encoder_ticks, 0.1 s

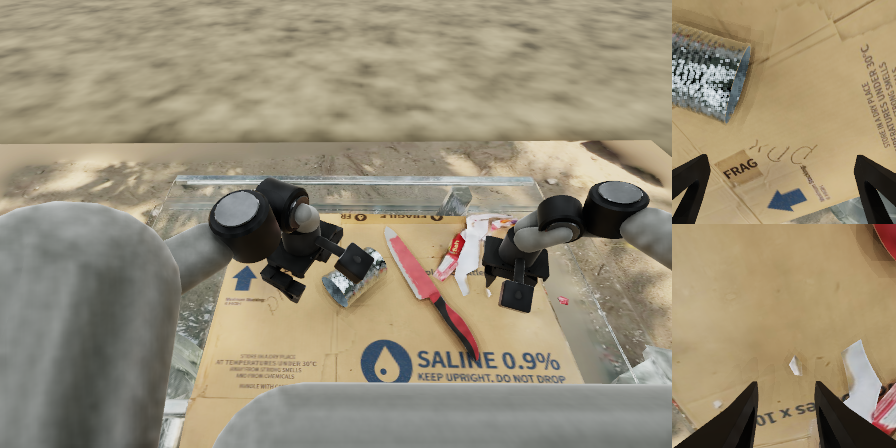R joints -11 62 -19 -115 -44 -46 -79, 425 -248 44, 0 -2 -100, 34 94 -2, 35. L joints -12 57 -36 -147 -51 28 -99, 388 110 122, 0 -3 -100, -88 48 -1, 89. Torso joints 400. Base. Camera 63 58 586, 69 1 -72, 1 -100 -1
1922,2758,1826,743,1549,1527,1151,35,1912,2696,1644,372,1470,2366,923,89,400,0,0,2048

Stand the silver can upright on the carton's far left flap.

1920,2749,1807,758,1527,1526,1172,36,1889,2669,1602,388,1478,2512,961,89,400,0,0,2048
